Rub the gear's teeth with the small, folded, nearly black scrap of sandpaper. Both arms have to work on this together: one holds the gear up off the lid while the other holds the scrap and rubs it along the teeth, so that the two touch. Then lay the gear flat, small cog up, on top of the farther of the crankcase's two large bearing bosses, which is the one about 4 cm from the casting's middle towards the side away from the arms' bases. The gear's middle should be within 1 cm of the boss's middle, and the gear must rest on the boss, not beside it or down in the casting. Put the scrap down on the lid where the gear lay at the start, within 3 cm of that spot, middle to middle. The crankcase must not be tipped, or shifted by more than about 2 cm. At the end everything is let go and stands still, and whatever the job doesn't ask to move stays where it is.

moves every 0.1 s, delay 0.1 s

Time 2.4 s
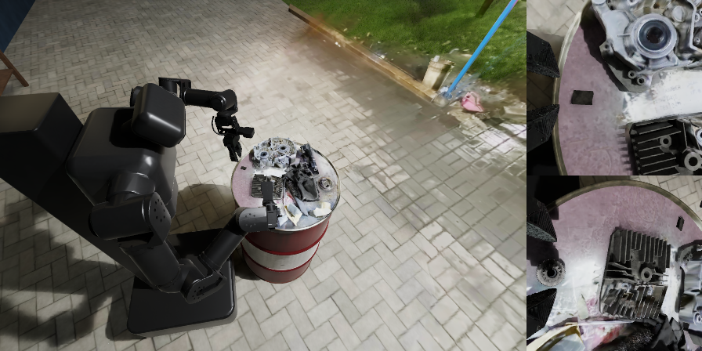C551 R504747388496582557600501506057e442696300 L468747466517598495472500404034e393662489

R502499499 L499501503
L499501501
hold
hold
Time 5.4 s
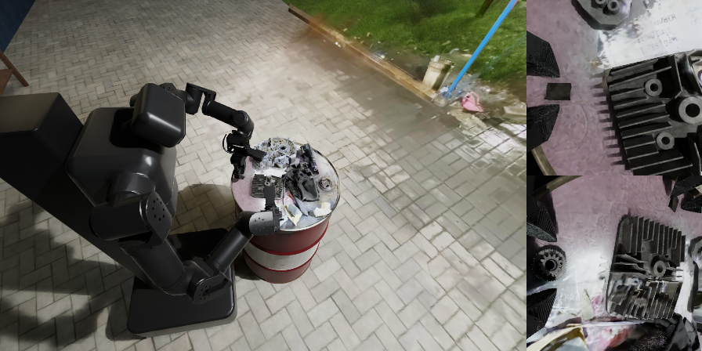C551 R507757390497582557600500506057e447695298 L471758446499600498467498406034e419667486

R499504500 L500503500e505490505
R499504500 L500503500e506488507
R500500500 L500500500
R500500500
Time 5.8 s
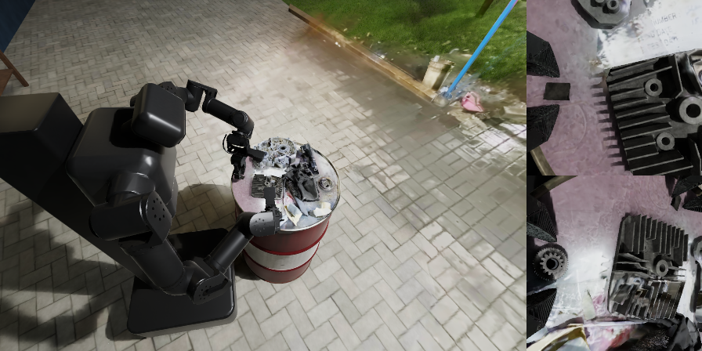C551 R507758390497582557600500506057e447695298 L471758446499600498467498406034e420665487

L500499500
hold
R500500500500500500472 L500499501500500500476
R500500500500500500472 L500499501500500500476
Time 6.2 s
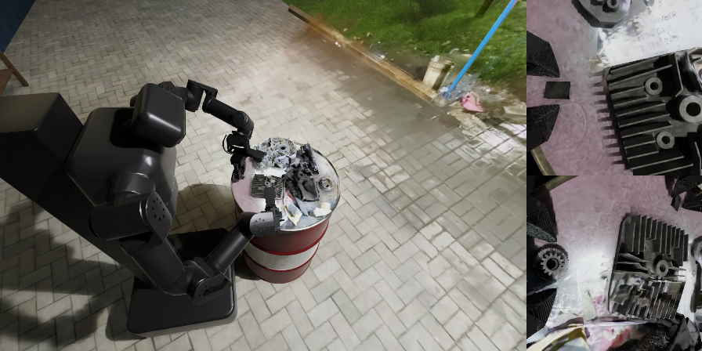C551 R507758390497582557600500506054e447695298 L471758446499600498467498406031e420665488

R500500500500500500479 L500500500500500500482
R500500500500500500489 L498501498499500500490
R500500500500500500489 L498501498499500500490
R500500500500500500489 L498501498500500501490
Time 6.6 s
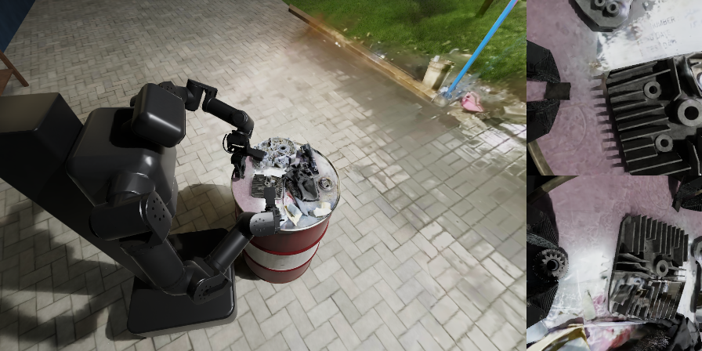C551 R507758390497582557600500506041e447695298 L472758446500600498467498406020e420664488

L498501498
L498501498
L498501498
L498501498
